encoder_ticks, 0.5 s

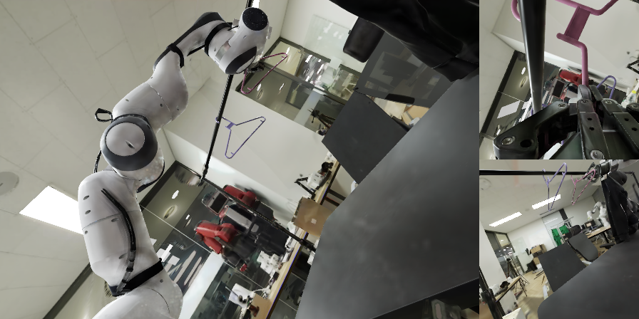R joints -34 35 16 -68 97 108 144, 824 -115 667, 64 74 21, 36 -5 -93, 6. Camera -53 -562 327, 68 71 19, 48 -23 -85
1657,2451,2230,1280,3157,3274,3692,6

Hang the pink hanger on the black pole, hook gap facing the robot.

1612,2332,2238,1108,3182,3249,3642,0
